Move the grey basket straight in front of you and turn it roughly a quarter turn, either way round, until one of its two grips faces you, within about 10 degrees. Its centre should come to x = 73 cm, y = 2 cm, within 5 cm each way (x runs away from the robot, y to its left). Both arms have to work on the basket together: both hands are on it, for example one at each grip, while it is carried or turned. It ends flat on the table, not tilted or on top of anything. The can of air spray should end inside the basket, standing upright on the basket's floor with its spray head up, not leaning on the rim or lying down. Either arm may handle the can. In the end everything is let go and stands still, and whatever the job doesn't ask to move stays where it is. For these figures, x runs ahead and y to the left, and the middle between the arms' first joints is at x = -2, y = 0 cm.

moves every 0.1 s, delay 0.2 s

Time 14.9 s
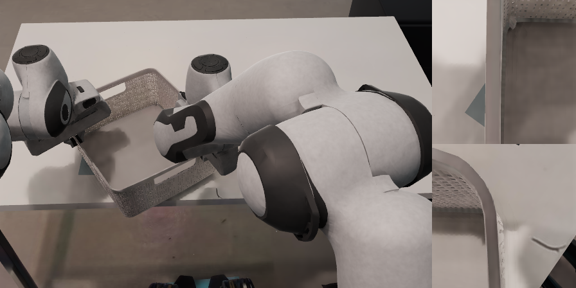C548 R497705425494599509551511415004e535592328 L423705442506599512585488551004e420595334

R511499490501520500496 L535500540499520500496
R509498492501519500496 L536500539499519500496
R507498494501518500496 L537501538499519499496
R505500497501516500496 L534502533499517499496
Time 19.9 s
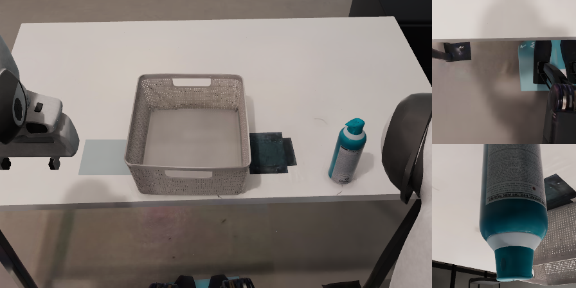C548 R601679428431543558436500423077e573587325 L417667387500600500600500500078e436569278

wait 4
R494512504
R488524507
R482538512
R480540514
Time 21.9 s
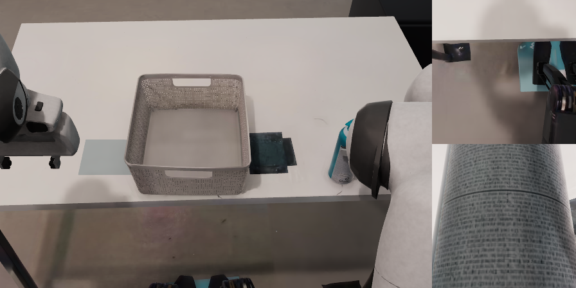C548 R584705439431543558436500423065e569600339 L417667387501600500600499500078e436569278

R500500501500500500495
R500500501500500500495
R500500501500500500506
R500490500
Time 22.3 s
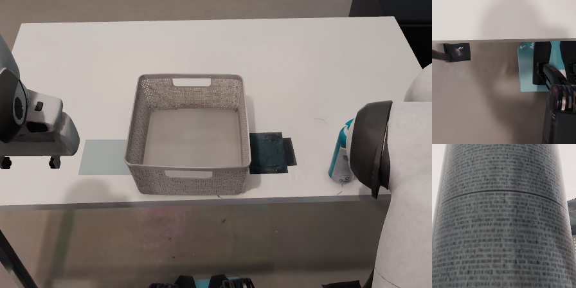C548 R583705439431543558436500423065e569600339 L417667387501600500600499500078e436569278

R500480500500499500500
R500464499500498500500
R500457498500497500500
R499449497500497500500
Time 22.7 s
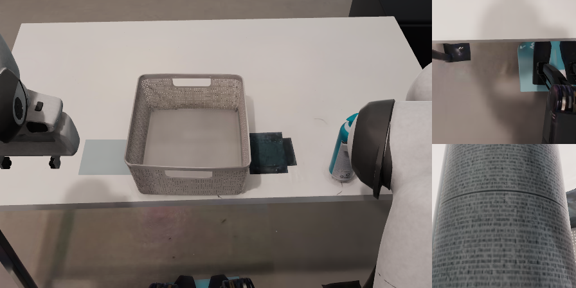C548 R584698440430542557437500423065e569597336 L417667387501600500600499500078e436569278

R499445498499497500500
R499439498499497500500
R499438498500496500500
R494440499500496500500
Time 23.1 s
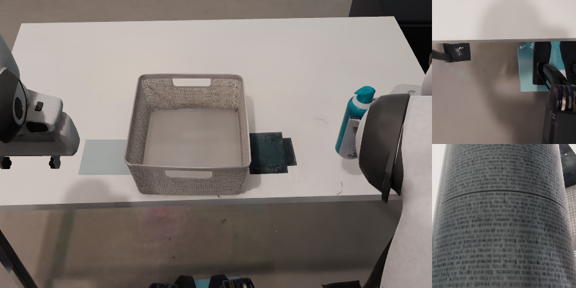C548 R584675440428542555440500420065e568588327 L417667387501600500600499500078e436569278

R489442501499497500500
R466467507499497500500
R448492512500496500500
R437512516499497500500
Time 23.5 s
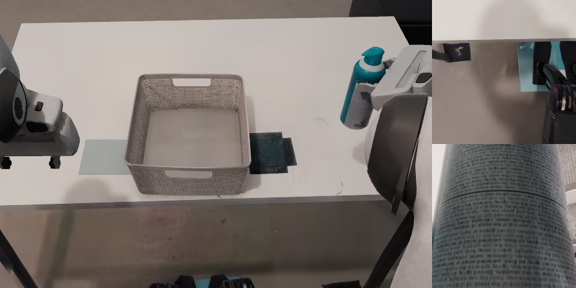C548 R575652441424542550445500417065e564582320 L417667387501600500600499500078e436569278

R440508516500498500500
R444502514501498500500
R443504514501497500500
R441507516500497500500
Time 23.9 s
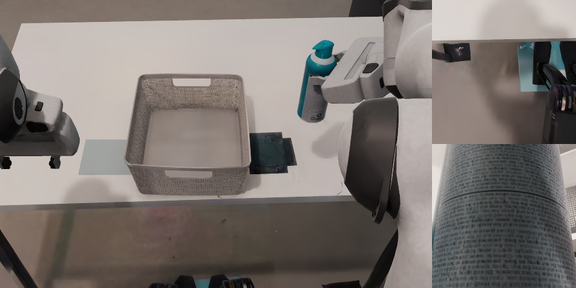C548 R549656447422542546449500414065e557583321 L417667387501600500600499500078e436569278

R442507518500497500500
R443505517500498500500
R443504516500498500500
R442505516500497500500e488512514
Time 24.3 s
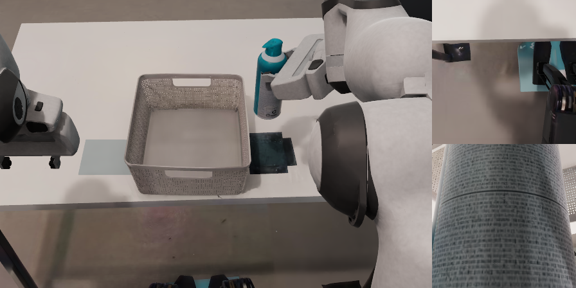C548 R526659452420543543453500412065e552586325 L417667387501600500600499500078e436569278

R442506517500497500500e488515517
R445511517500497500500
R446514516500497500500
R453523514
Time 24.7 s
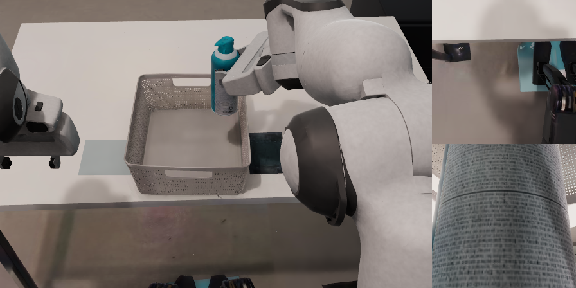C548 R502662458418543539457500410065e545592331 L417667387501600500600499500078e436569278

R461528513
R476538509
R484543506
R494546503
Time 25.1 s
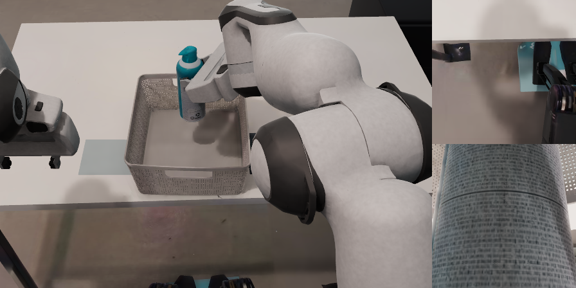C548 R484675462418543537458499409065e539601338 L417667387501600500600499500078e436569278

R498545502
R500537501
R500531501
R499520501
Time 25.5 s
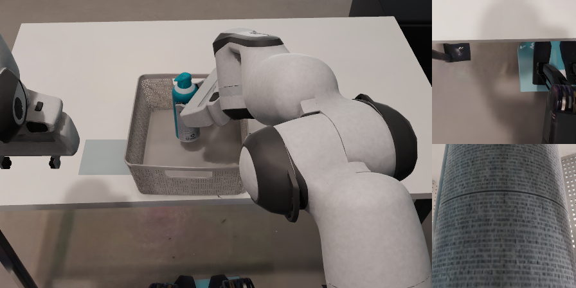C548 R483695462418543537458499409065e537610344 L417667387501600500600499500078e436569278

R499515501
R499510501
R499510501
R499505501
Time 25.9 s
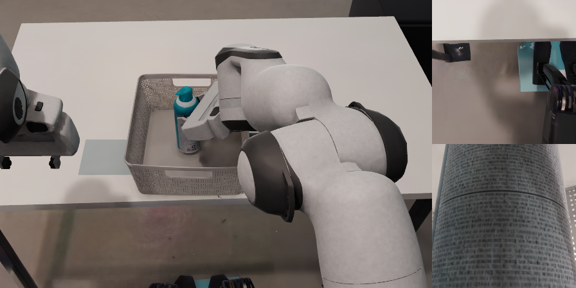C548 R483703462418543538458499409065e537615347 L417667387501600500600499500078e436569278

hold
hold
hold
R500501499501500500514
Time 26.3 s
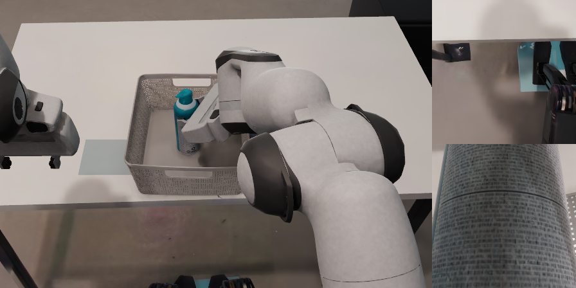C548 R483704463418543538458500409066e537617348 L417667387501600500600499500078e436569278

R500501499500500500514
R500501499500500500511
R500500500
R509493496
R518487491
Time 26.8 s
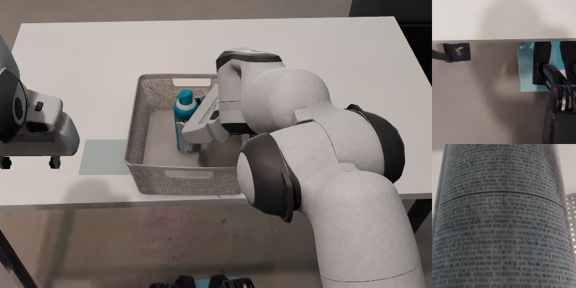C548 R483704463418542538458500409076e538615347 L417667387501600500600499500078e436569278

R527479486
R529476484
R528470484
R527465483
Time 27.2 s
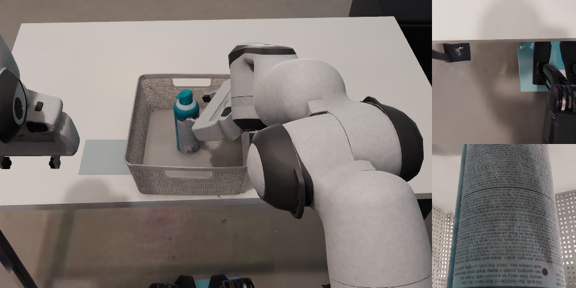C548 R493696459418542538458500409076e541607343 L417667387501600500600499500078e436569278

R527460484
R526459484
R521467487
R516475490
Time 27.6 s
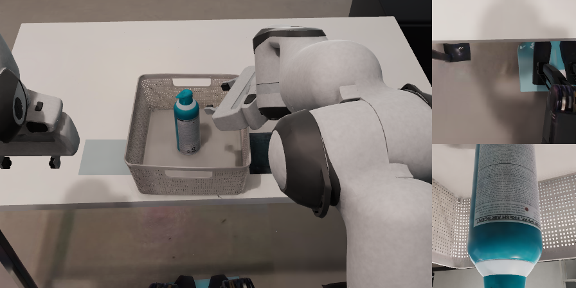C548 R504680454418542538458500409076e546596336 L417667387501600500600499500078e436569278

R507490495
R502498498
R499502499
hold
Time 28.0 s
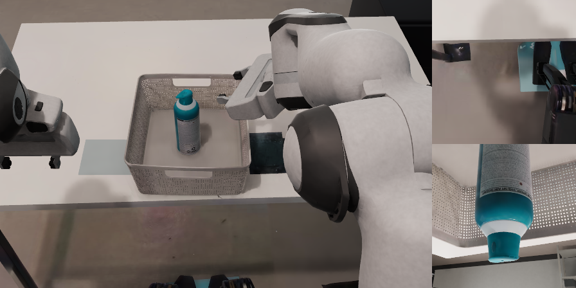C548 R508674451418542538458500409076e548591331 L417667387501600500600499500078e436569278

hold
hold
hold
hold
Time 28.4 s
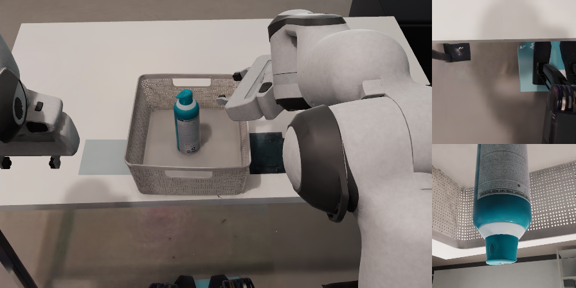C548 R508674451418543538458500409076e548591331 L417667387501600500600499500078e436569278

hold
hold
hold
hold
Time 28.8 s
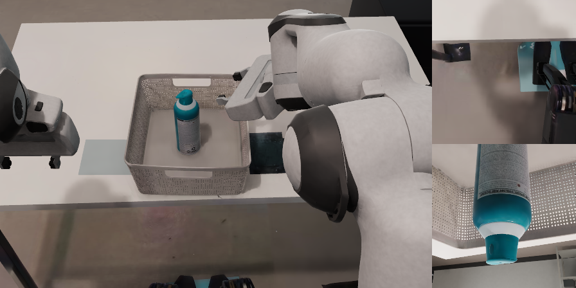C548 R508674451418543538458500409076e548591331 L417667387501600500600499500078e436569278

hold
hold
hold
hold
